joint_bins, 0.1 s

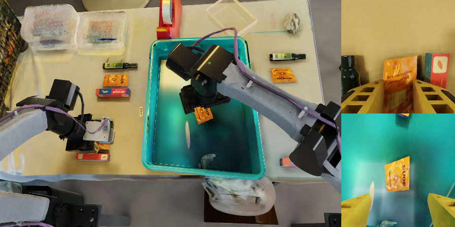R joints 53 148 145 -81 3 36, 316 10 77, 11 7 -99, 30 -95 -3, 68. L joints -7 88 43 -45 16 83, 218 324 21, -4 -28 -96, -100 1 4, 30. Camera -1 0 846, 34 12 -93, 4 -99 -12

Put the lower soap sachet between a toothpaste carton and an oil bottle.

128 128 126 131 128 128 187 128 129 127 130 128 128 76
